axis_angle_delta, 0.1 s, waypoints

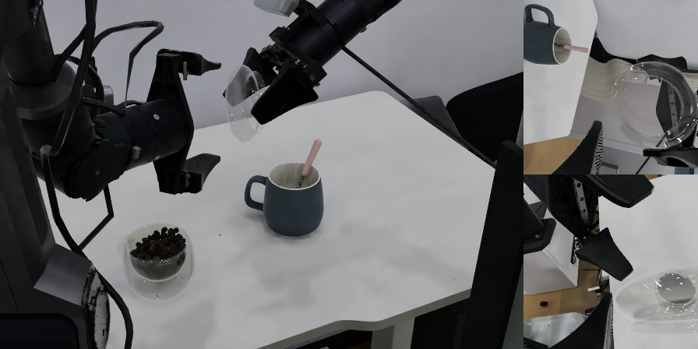R 273 4 285, -7 84 -53, 97 -7 -23, 91. L 245 66 298, 55 -80 -23, 22 -13 97, 99. Camera -435 326 669, 76 -37 -53, -43 -90 0

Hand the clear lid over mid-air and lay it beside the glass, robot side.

right position: 0.2 0.0 -0.1; rotation: 0.04 0.60 -0.80 0.7; gripper: 5.0
left position: 0.0 0.0 0.0; rotation: 0.16 -0.87 0.48 0.2; gripper: 10.0
